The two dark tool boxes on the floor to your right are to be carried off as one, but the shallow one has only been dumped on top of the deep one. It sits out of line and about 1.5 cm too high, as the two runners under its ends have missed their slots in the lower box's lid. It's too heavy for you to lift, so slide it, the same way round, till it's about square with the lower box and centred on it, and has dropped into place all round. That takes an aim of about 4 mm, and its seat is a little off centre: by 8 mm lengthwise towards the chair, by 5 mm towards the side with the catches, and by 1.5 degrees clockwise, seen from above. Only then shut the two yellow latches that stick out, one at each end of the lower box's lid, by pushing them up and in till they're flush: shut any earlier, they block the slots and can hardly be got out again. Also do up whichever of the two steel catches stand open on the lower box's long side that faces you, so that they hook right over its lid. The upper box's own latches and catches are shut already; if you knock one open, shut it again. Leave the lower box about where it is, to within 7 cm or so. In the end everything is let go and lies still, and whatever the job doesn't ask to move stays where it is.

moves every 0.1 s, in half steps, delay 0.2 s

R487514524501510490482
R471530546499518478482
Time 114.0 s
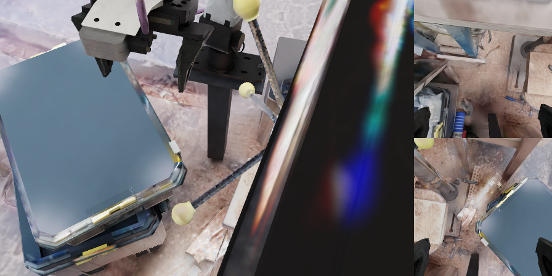C562 R482584311487586451403499523090 L616586279490588454403502525089

R454552582497532462472
R452560603492538453481
R455566612485542445472
R459570612480542440482
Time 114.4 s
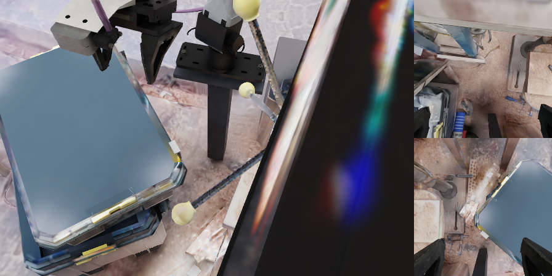C562 R473591321489588454409509540059 L616586279490588454403502525089

R461572606474542439472
R460572600468542439481
R459574596463542442472
R457570596459544447482
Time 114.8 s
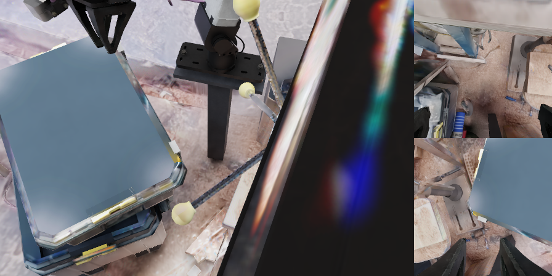C562 R460604343497587451434535567023 L616586279490588454403502525089

R456566598456546451495
R452562599454550453500
R450560599452552458500
R444554600453556461500
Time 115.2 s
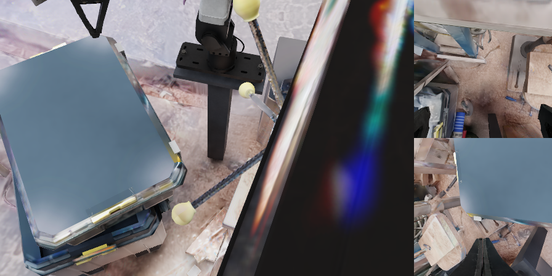C562 R449619364503578438472560575000 L616586279490588454403502525089

R434548603456560467500
R430548603456562469500
R430552603454564467500
R428558604453566465500
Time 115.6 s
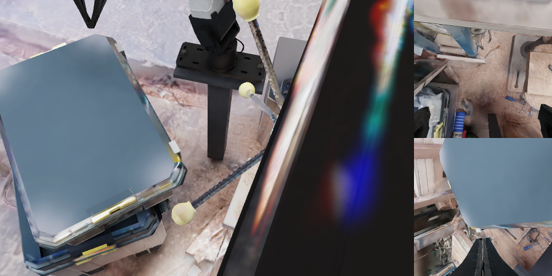C562 R440633384496565424509576565000 L616586279490588454403502525089

R432566601451566462500
R435572597451566460500
R451576575450558456500
R463578557448552454500
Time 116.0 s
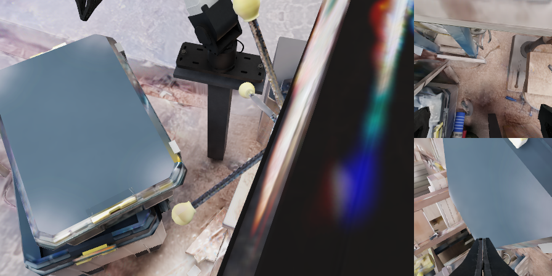C562 R428647404478553418539582542000 L616586279490588454403502525089

R478568531452540456500
R488560514455532459500
R498536498461524464500
R501520492466518470500
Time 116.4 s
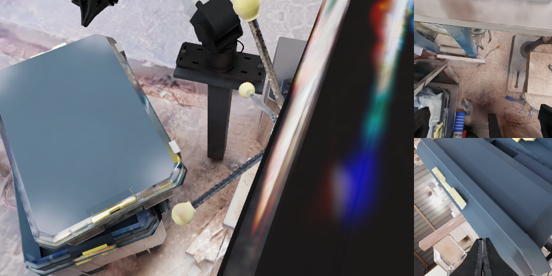C562 R422664415467544416560578517000 L616586279490588454403502525089

R503506490473514475500
R503502492475512479500
R505496489478510483500
R505492489480508486500
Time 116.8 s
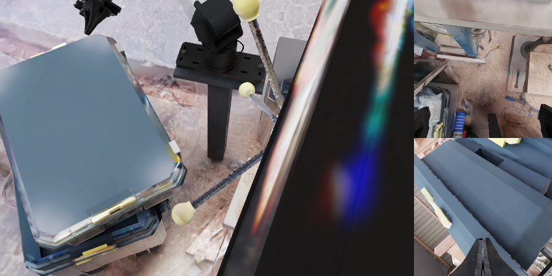C562 R422671416466540415569572507000 L616586279490588454403502525089

R507488489480508488500
R507486491483506490500
R507488491483506490500
R507488491483506490500
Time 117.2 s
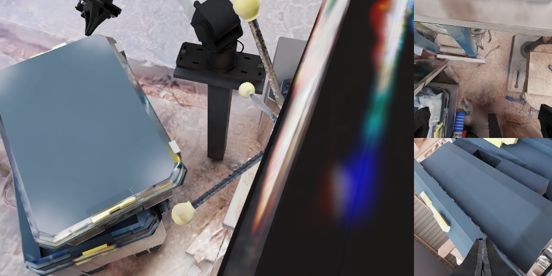C562 R422672415466540415571570505000 L616586279490588454403502525089

R507488491485506492500
R505488491487504494500
R503490494491502495500
R503494496496500497500
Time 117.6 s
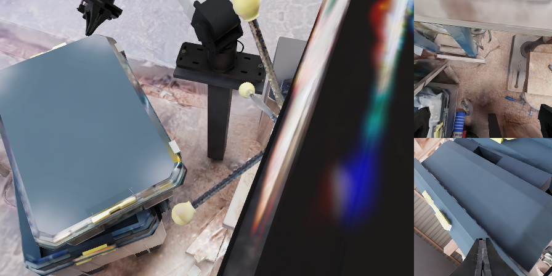C562 R422671415465536414572569500000 L616586279490588454403502525089

hold
hold
hold
hold
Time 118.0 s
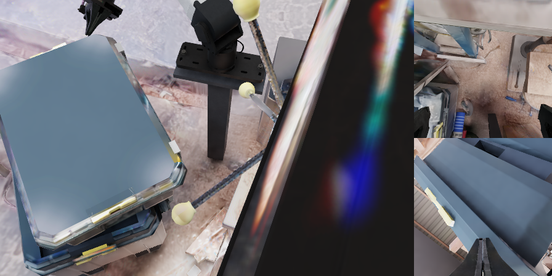C562 R423670414465534413574567496000 L616586279490588454403502525089

R505502489
R511502478
R524502465497492492500
R528496462497488488500
R532488464499484488500
R541488457498482484500
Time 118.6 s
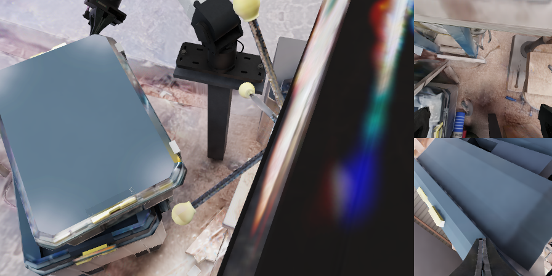C562 R425672412464531412575565493000 L616586279490588454403502525089

R548488450496482482500
R556488445496480480500
R552488447496480480500
R544490452496480480500
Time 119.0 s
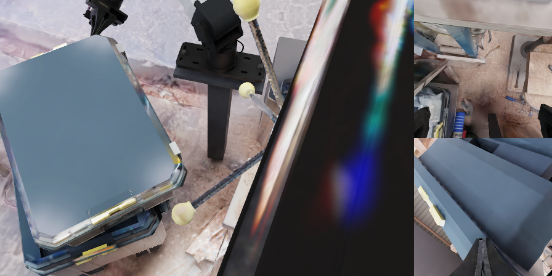C562 R426672411462532413574567493000 L616586279490588454403502525089

R539490457496480480500
R536490461496480482500
R534490462496480482500
R534490462496480480500
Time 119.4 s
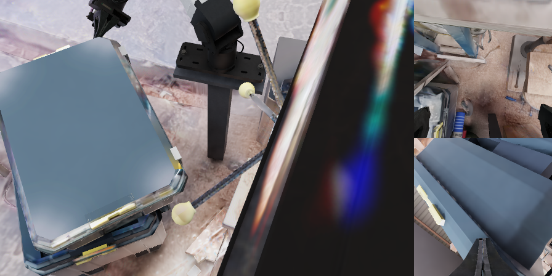C562 R428672409462532413574567492000 L616586279490588454403502525089

R534490462496480480500
R534490462496480480500
R539490457496480480500
R545490454496480480500
R548490452496480480500
R552490449494480481500
R548490452493480479500
R547490454493478479500
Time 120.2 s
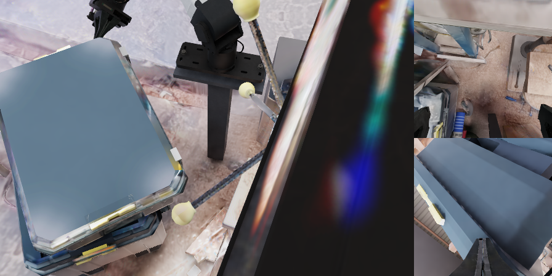C562 R428672409462532413573568493000 L616586279490588454403502525089

R543490456493478479500
R541490457493478479500
R541490457493478479500
R541490457493478479500
R543490456493478479500
R543490454493478479500
R546490452493478479500
R550488447493478479500
R550488447493478479500
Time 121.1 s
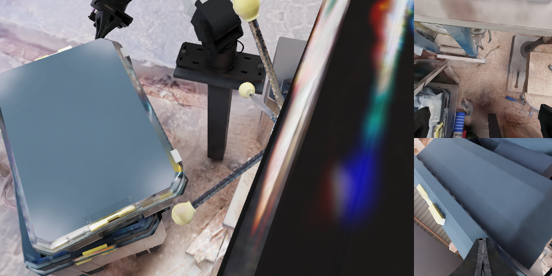C562 R429671409461532414573568492000 L616586279490588454403502525089

R550488449491478477500
R548490450491478477500
R546490448489478475500
R546490448489478475500
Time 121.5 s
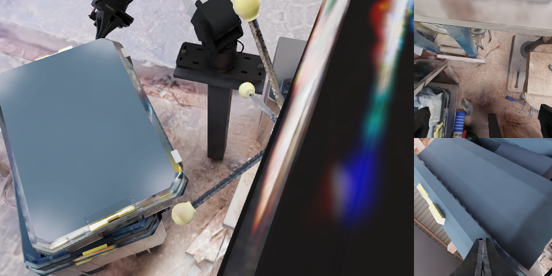C562 R430671409461533414572569493000 L616586279490588454403502525089

R546490450489478475500
R546490450491478475500
R546490450489478475500
R550488445489478475500
R553486443489478477500
R553486443489478477500
R551486443489478475500
R548486446489476475500
R544486448491476477500
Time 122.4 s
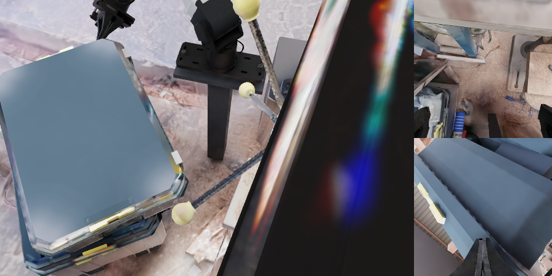C562 R431671408460533414572569492000 L616586279490588454403502525089

R542486450491478477500
R542486450491478477500
R542486450491476477500
R542486450491478477500
R523492475494486487500
R504496501497494494500
R501484510506494497500
R495474521512494502500
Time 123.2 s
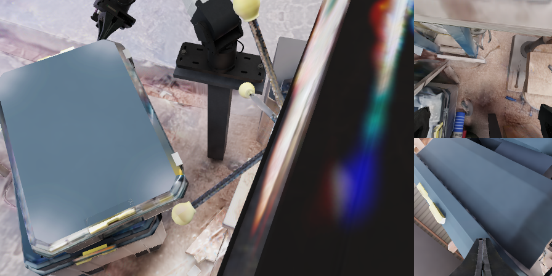C562 R431671408461532414573568492000 L616586279490588454403502525089

R502450514525490503500
R505422511535484504500
R523400491551474504500
R541400475563464500500
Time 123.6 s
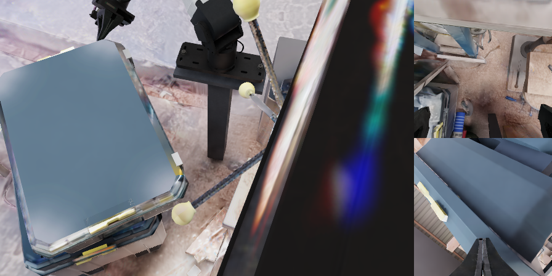C562 R431668409463535414574567496000 L616586279490588454403502525089

R573434435573448491500
R592468414582436482500
R611504402588430475500
R618526409592428475500
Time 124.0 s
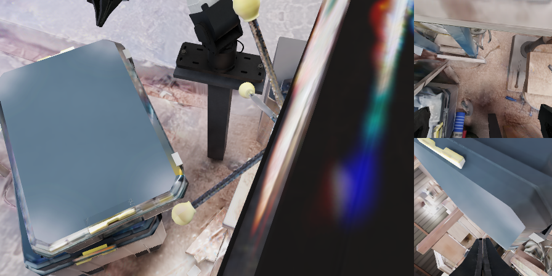C562 R438652402478558421572564527000 L616586279490588454403502525089

R617540417594428480500
R611544424595428486500
R594550430597430500500
R579554436596434514500
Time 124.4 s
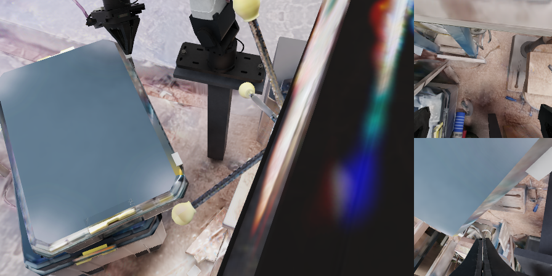C562 R459652379518583448555536575000 L616586279490588454403502525089

R552566449591446537500
R527574458582456556500
R494576470565472573500
R469570474547482585500
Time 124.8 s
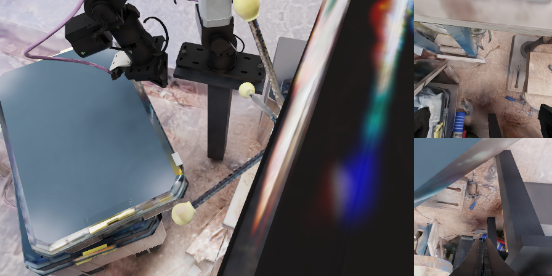C562 R479660364531595499511497599000 L616586279490588454403502525089

R451558476529492587500
R447548476517494585500
R444536473506496580500
R446526472499496577500
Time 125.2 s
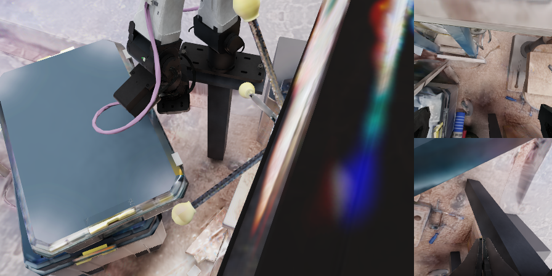C562 R484671361502596529493471596000 L616586279490588454403502525089

R448516474494498565500
R453508476491500556500
R457502477490500548500
R463500480491498541500
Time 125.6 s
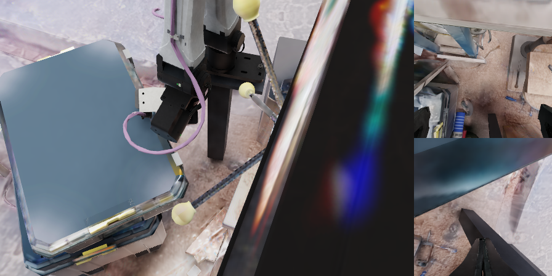C562 R482677359476591534494464593000 L616586279490588454403502525089

R470496484492500533500
R472494487491502527500
R474492489491502523500
R477492491492500519500
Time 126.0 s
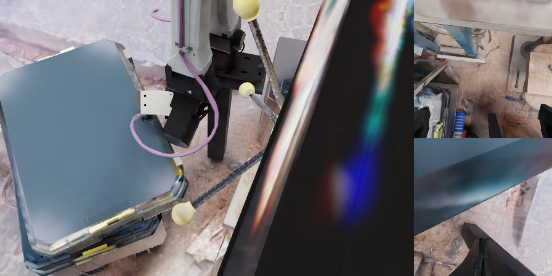C562 R480678358466588533497464593000 L616586279490588454403502525089

R479492493494500519500
R481492492494500515500
R485494492495500511500
R491496495497500506500
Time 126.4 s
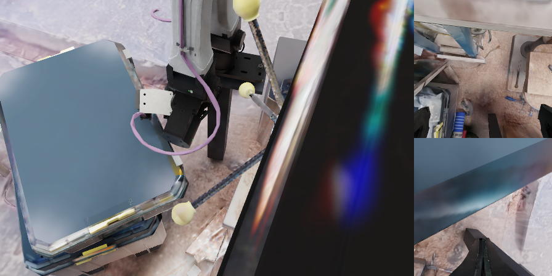C562 R479677357462587532500466594000 L616586279490588454403502525089

R496496497
hold
hold
hold
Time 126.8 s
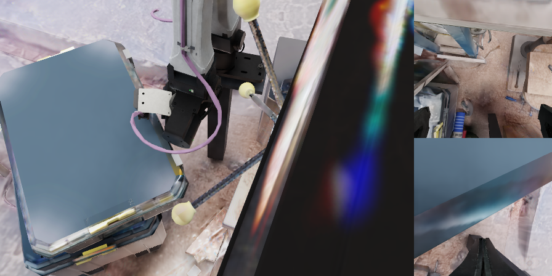C562 R477677356458586530501468595000 L616586279490588454403502525089

hold
hold
hold
hold
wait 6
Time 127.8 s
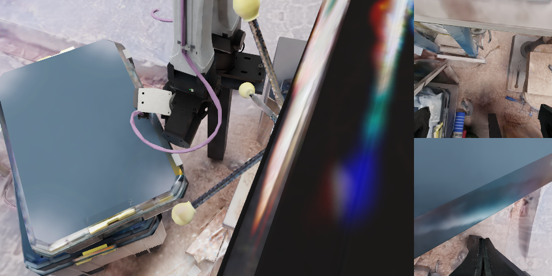C562 R477677356458586530501468595000 L616586279490588454403502525089

R489502493
R476502487
R464496468493498507500
R453490449484498516500
R445482434477498525500
R437476427473500529500
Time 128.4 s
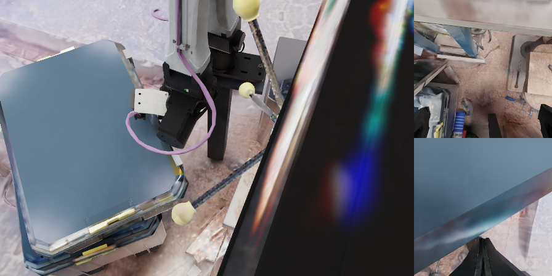C562 R475676355458586529501468595000 L616586279490588454403502525089

R425474419472500534500
R414470408468500536500
R405470401468502538500
R396468394468502538500
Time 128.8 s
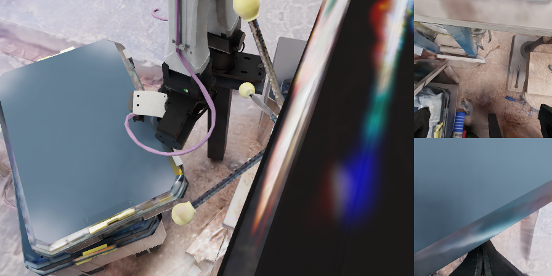C562 R474676355457586529500468595000 L616586279490588454403502525089

R389468387467502540500
R382466380465502543500
R378464374461502545500
R373462369461502547500
